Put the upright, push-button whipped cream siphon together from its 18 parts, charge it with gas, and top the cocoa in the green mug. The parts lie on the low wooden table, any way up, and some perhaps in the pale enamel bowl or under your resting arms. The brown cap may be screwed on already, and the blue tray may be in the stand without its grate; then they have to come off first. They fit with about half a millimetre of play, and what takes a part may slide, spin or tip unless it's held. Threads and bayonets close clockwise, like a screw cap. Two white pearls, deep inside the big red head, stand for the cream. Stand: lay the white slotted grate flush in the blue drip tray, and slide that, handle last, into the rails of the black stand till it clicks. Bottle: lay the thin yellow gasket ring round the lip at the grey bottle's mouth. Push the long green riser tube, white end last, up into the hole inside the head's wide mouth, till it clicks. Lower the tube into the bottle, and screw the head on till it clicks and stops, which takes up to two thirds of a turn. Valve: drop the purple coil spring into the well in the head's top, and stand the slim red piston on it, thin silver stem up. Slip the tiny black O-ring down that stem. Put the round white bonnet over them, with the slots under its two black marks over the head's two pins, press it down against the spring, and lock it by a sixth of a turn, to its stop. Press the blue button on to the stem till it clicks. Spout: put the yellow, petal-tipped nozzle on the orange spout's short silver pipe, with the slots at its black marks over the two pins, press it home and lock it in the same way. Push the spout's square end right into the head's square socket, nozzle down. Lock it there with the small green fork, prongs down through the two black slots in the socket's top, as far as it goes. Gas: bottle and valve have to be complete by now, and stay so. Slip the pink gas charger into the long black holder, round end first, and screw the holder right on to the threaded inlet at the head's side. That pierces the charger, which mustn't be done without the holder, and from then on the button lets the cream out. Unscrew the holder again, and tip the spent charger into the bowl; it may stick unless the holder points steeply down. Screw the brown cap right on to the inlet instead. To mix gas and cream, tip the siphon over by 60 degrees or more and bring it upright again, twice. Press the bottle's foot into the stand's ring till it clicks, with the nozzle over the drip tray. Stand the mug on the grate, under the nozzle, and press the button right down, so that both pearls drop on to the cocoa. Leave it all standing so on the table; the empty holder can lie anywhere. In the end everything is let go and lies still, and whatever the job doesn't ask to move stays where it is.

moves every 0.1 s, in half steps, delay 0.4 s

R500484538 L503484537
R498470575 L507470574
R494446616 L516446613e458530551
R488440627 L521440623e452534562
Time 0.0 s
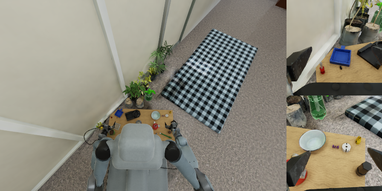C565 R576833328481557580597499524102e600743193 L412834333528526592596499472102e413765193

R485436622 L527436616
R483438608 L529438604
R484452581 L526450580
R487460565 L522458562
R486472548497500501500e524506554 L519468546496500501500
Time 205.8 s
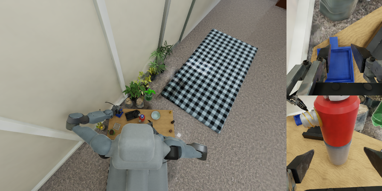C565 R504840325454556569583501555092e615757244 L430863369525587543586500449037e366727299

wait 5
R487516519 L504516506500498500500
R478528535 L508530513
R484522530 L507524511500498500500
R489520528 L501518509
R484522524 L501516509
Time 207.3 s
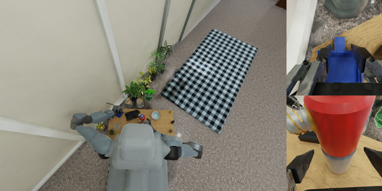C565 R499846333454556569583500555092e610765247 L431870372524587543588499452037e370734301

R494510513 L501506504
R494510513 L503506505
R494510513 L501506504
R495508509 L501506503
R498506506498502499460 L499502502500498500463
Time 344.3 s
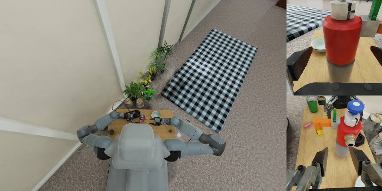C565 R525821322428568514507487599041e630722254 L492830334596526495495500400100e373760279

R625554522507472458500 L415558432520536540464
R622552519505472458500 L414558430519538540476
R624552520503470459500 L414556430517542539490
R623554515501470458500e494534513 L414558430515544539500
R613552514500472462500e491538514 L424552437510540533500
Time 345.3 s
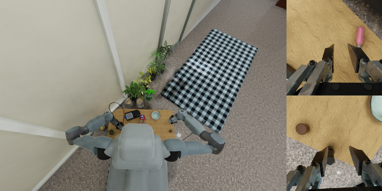C565 R589848329491600501447494585042e629725257 L445860302543583465432504426025e362745275

L504500499
L504500499
L504500499
L504500499
L504498499
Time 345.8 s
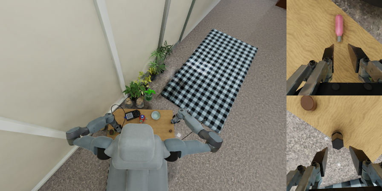C565 R596851330499600499442500581042e628729260 L440864298533587463425500433025e363747274

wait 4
R497524497500494500500 L508516494
R497542497501490498500 L512528489
R497540491498494499500 L509528486
R501532492 L502520488
R503528497 L502516492
R501528496 L502514492
R501524496 L501514496
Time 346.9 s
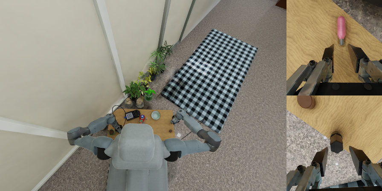C565 R595857329500600500438500578042e627731261 L442867296533587463425500434025e364749274

R501518496 L499512497
R501510496498500499460 L501512496
R501504498500500500460 L502514494
R503502499500500500469 L502516492
R503500497500500500475 L502514492
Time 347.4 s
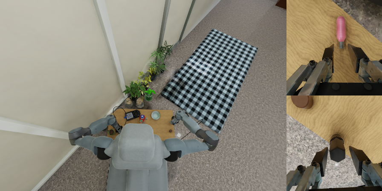C565 R596862330500600500438500578042e626734262 L443870295533587463425500434025e365750274

R503500497500500500475 L499508496499500502475
R503500497498500499475 L498504499499500502475
L496502501500500500484
L497502501500500500492
L497502501499498502492
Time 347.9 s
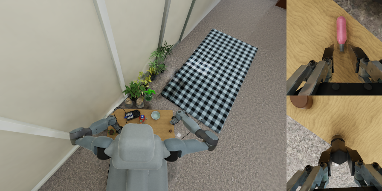C565 R596863330499600500438500578026e626735262 L444873294533587463425500434016e366752274

L496502501499498502492
L496502501
L496502501
L496502501
L496502501
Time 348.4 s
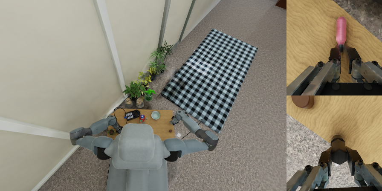C565 R596863329500600499438501578026e626734262 L444873294533587463425500433009e365751274

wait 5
R500478500 L499466504503502499492
R500454500 L502432507
R496452505501494496490 L520392528513504494492
R492464506498488493490 L536374545521508488492
R482474503496486494490 L537364548523510487492
R477474507496486494490 L539366547523510487492
R472474510497486495490 L538366546521510488492e480454483
R468476513497486495490 L536366545520510490492e484462484
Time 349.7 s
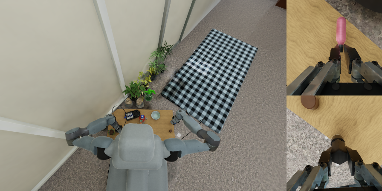C565 R596856328503600497435504576026e627732262 L444856298534588468424505435009e361743272

R469476511497488495490 L537366548520508490492
R467476512497490497490 L536368545520508492492
R468476513497492497490 L532368549521508494492
R466478514499492497490 L532368549521508494492
R461474517499492497490 L532368550521510492492
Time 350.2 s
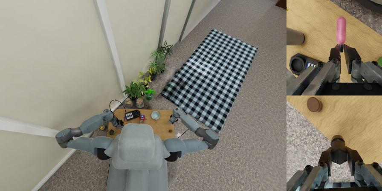C565 R590850329508599493428511568026e626734266 L451825309539590481421522442009e356731269

R458472518499492497490 L532370550521510494492
R455470521500494500490 L530370550521508494492
R455468521501494503490 L534368551521508494492
R431452532516496522490e513468500 L531370552523508495492
R406436543527500540490e526448471 L533370553523508495492
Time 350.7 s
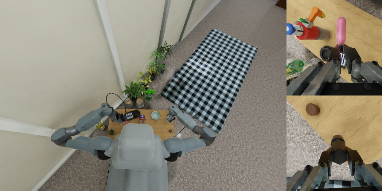C565 R582844332512599491424515563026e624736270 L457794321542590492419533451009e355725272

R407424541532504550490 L531372552522508497492
R400422541534506557490 L533370553523508495492
R405420538531508559490 L533370555523508495491
R404420536529508558490 L526374555521508499491e512410552
R407418535529510558490 L529376554521508499492e517406550
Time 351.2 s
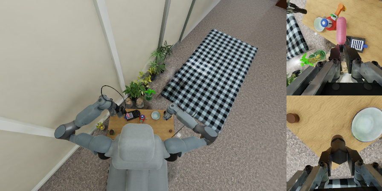C565 R562831341487599506423486562026e626731269 L464763333545589504418543462009e358724284

R408416531527510559490 L530374556523506499492
R411414528527510559490 L527386551523506499491
R415412529527512559490 L526398544521508499492
R419412524524512561490 L520422534516506501492
R420414520524510561490e490548499 L518440527513504500492e513448511
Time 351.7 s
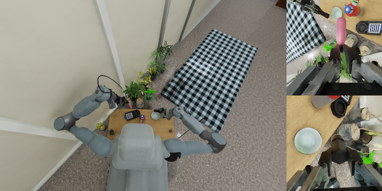C565 R536810351440572534451433556026e630723257 L471732347548586517417551475009e363709297

R427414518526510561490e485566501 L516452522511504499492
R431406519528512562490 L512454521510504501491
R438406515529512560490 L513460517510506501491
R441402512529510558490 L513462517510504501491e506458496
R451400509532510557490 L513462517513504500492e504452489
